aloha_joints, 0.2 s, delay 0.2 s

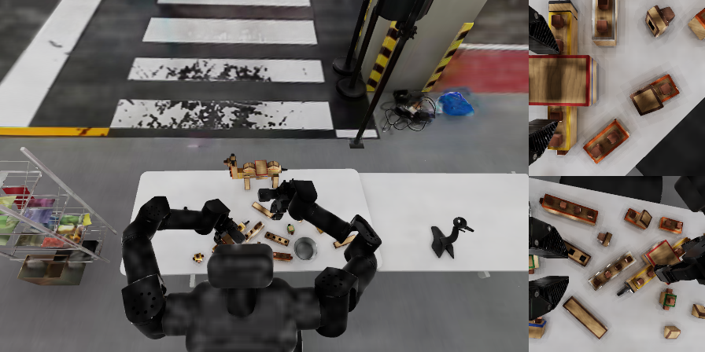R joints -53 -40 61 -106 14 48 81, 450 -126 230, -2 27 -96, 99 12 1, 21. L joints -85 26 -126 -90 3 20 -47, 406 105 70, -1 0 -100, -68 73 0, 75. Camera -94 -38 1429, 53 -4 -85, -4 -100 2
[-1.476, 0.445, -2.198, -1.575, 0.058, 0.352, -0.820, 0.77, -0.919, -0.705, 1.066, -1.843, 0.253, 0.831, 1.408, 0.22]

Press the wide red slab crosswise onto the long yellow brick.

[-1.480, 0.448, -2.199, -1.576, 0.054, 0.348, -0.815, 0.78, -0.919, -0.705, 1.066, -1.843, 0.253, 0.831, 1.408, 0.22]
